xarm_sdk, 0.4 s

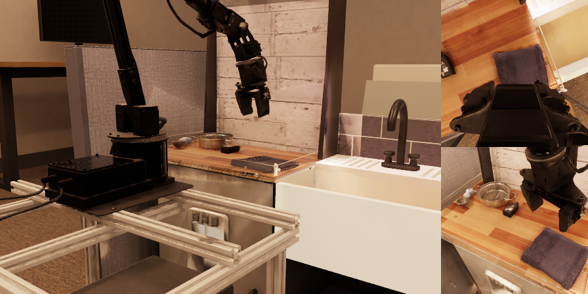R 248 -76 114, 23 -13 -96, -41 -91 3, 51. Camera -516 -560 203, 79 59 -18, 60 -80 0
arm.set_servo_cartesian([248.4, -76.0, 113.9, 178.4, -15.3, -24.0])
arm.set_gripper_position(850)

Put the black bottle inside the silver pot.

arm.set_servo_cartesian([266.3, -40.3, 94.7, 179.7, -15.2, -16.3])
arm.set_gripper_position(754)
